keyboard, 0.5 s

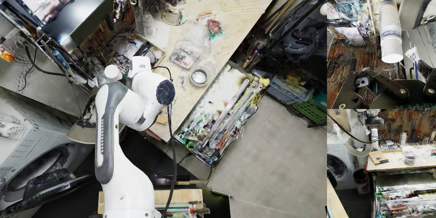R -180 720 310, -55 71 45, -64 0 -77, 88. Camera 1013, 0 97 23, 100 0 0

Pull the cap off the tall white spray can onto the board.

> a33 f43 w24 x1
